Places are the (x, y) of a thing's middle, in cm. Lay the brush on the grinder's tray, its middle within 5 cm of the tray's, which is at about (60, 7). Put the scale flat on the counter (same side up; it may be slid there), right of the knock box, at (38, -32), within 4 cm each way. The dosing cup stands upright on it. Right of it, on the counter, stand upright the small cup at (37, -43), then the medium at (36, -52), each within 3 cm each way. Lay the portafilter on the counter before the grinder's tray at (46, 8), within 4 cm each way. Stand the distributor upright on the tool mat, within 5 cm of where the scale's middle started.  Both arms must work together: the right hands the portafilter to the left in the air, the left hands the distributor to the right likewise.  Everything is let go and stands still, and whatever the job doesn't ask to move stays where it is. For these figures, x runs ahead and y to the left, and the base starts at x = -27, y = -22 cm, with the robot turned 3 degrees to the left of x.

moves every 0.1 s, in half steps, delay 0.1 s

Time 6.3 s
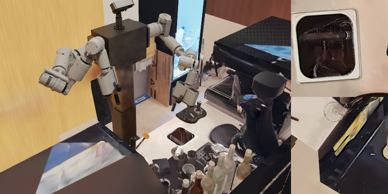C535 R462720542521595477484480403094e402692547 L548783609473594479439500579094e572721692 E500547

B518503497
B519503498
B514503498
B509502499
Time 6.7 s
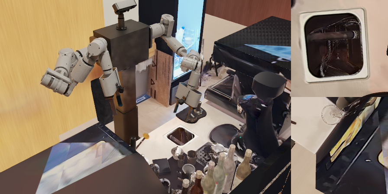C535 R465720539521595477483480403094e405692544 L552783606473594479439500579094e576721689 E500547

hold
hold
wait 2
L497506497e499504501
L489522488497492497500e493516502
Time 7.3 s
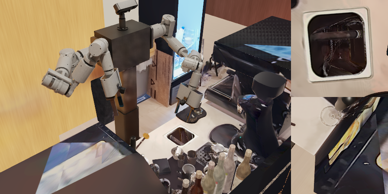C535 R466720538521595477483480403094e406692543 L553783605473594479439500579094e577722688 E500547

L477540474493484496500e490532505
L459554465489482498500e482542505
L439562461486480501500e476552508
L414560460483480504500e469558510
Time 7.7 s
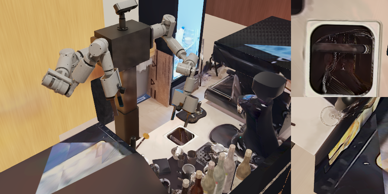C535 R466720538521595477483480403094e406692543 L546792598478593470429506570094e574729689 E500547

L391552466481482509500e467560513
L370542474478486515500e465560517
L358530485480490522500e465556517
L358514496483496525500e465548517
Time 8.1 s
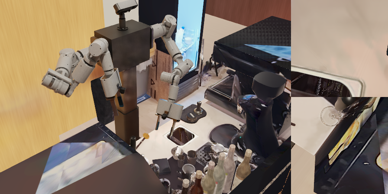C535 R466720538521595477483480403094e406692543 L521803591475585453419508558094e567741691 E500547

L370504507487498523500e470540516
L399498511491498519500e478530512
L438496509494500513500e488518508
L478500504e496506504
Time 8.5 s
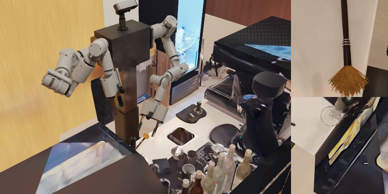C535 R466720538521595477483480403094e406692543 L497803592464575445417501556094e561749694 E500547

hold
hold
hold
hold
L497510497501498499460
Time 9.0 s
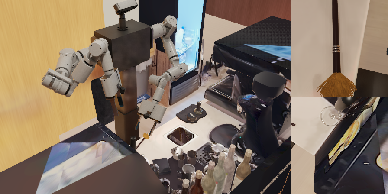C535 R466720538521595477483480403094e406692543 L494803592462574445418500557094e561749694 E500547

L497522494501496499460
L498524493500496500462
L494524495500496500476
L495526493500496500489e497494494
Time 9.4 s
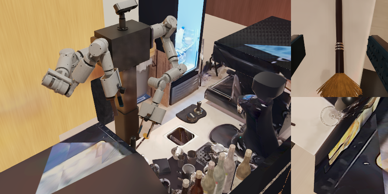C535 R466720538521595477483480403094e406692543 L494808591464575444416500554053e559750694 E500547

L494524492e498490493
L497522492
L495522493
L495524493
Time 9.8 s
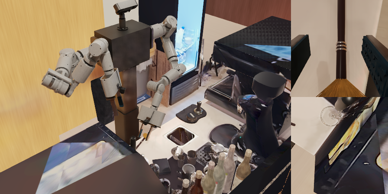C535 R466720538521595477483480403094e406692543 L494813589465575443415500553047e557750693 E500547

L494524492
L493524493
L493524493e492488490
L496512496500500500460e501488490
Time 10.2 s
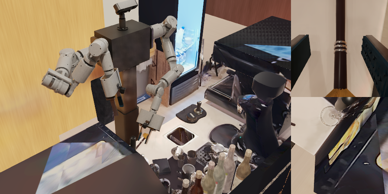C535 R466720538521595477483480403094e406692543 L492819588465575444415500553047e554751693 E500547

L501500499499500499460
L501500499500500500465
L501500499500500500478
L500498500500500500490
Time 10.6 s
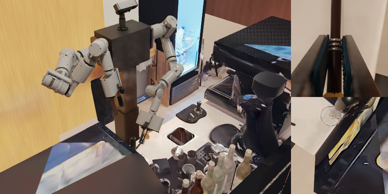C535 R466720538521595477483480403094e406692543 L492820587465575444415500553011e554749692 E500547

L500500500500500500490
L500500500500500500490
L507480501
L514460502
L544452508
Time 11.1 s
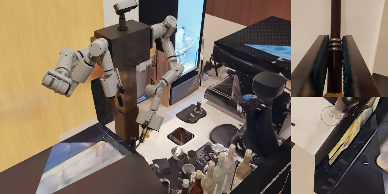C535 R466720538521595477483480403094e406692543 L491817588464575444416500554011e556748692 E500547

L571448513
L571454510
L560462508e558468507
L531480504e534476501
